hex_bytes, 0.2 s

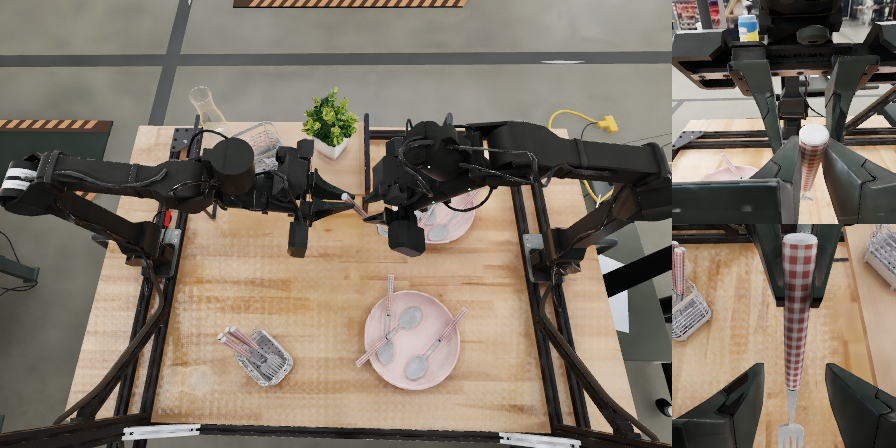R 48 596 271, -70 72 1, 3 1 100, 33. L 7 567 272, 98 18 -3, -3 -1 -100, 11. Camera 910, -2 92 38, 100 2 0

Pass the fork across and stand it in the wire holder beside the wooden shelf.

7F28017178017ED7F09618BB78D65F83E7F87BFFFF
